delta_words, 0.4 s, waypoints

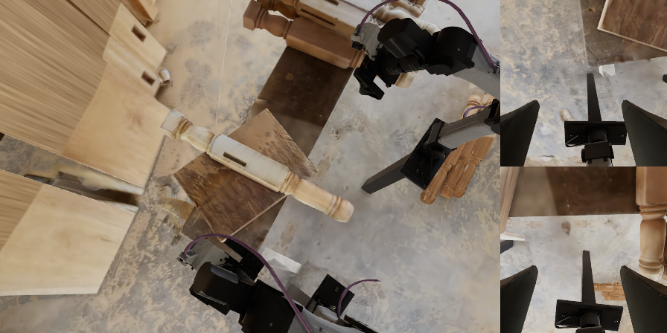R 310 944 439, -46 85 27, 50 0 87, 87. L -44 918 -52, -39 88 29, 60 0 80, 87. Camera 1239, 0 98 21, 100 0 0

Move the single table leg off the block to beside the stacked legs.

R left 116 down 32 near 117 tipaway 4 tipleft 7
